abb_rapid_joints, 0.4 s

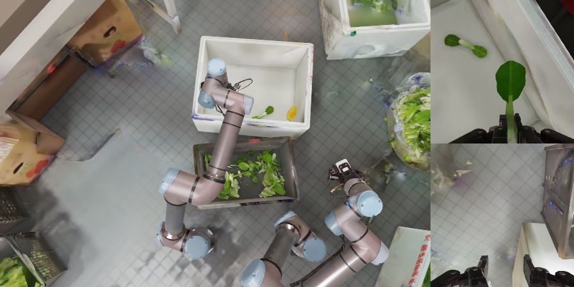R joints 44 -127 110 -94 -71 -41, 371 -346 432, 48 -2 -88, 2 100 -1, 48. L joints 72 -52 43 -75 -96 -72, 721 159 297, -12 -5 -99, -82 57 7, 12. Camera 259 113 1722, 17 6 -98, 1 -100 -6
T_ROB_R: MoveAbsJ [44.1,-127.0,110.2,-94.1,-70.7,-40.9], vmax, fine, tool0;
T_ROB_R: g_MoveTo 47.7;
T_ROB_L: MoveAbsJ [72.0,-51.7,42.9,-75.1,-95.6,-72.3], vmax, fine, tool0;
T_ROB_L: g_MoveTo 11.9;

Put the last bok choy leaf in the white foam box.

T_ROB_L: MoveAbsJ [69.7,-41.2,47.8,-78.8,-93.4,-73.8], vmax, fine, tool0;
T_ROB_L: g_MoveTo 0.2;
